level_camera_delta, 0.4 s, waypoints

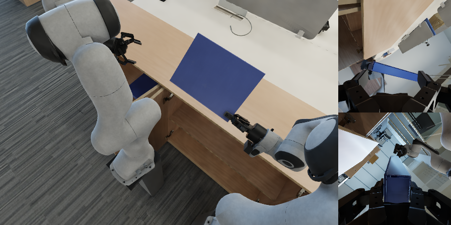R 252 722 405, -78 -11 62, -39 -69 -61, 37. L -151 671 713, 95 23 -20, 29 -51 81, 85. Camera 1278, 0 87 50, 100 0 0

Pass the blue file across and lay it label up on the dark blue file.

R509494507527498483463 L537480470481508504500
